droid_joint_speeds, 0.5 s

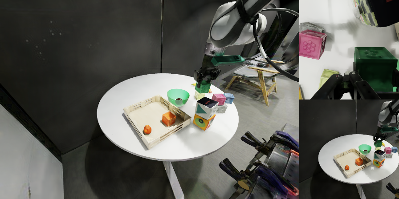R joints 4 15 -11 -127 7 143 12, 557 -63 186, 4 3 -100, 40 92 4, 49. Camera 277 484 476, 69 -45 -57, -57 -82 -4

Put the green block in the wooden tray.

[0.12, 0.20, 0.09, 0.26, 0.00, -0.06, 0.07, 0.90]
